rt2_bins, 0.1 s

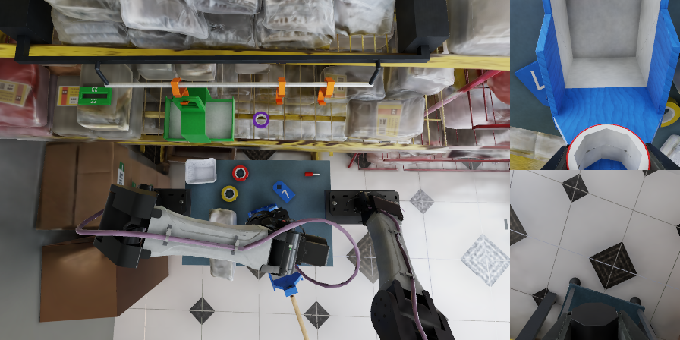R -484 -175 101, -25 -9 -96, -33 95 0, 22. L -46 -25 96, 18 6 -98, -33 94 -1, 36. Camera 0 -4 775, 13 2 -99, 1 -100 -2

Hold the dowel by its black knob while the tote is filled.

0 128 128 128 128 128 128 198 126 127 137 128 128 128 255
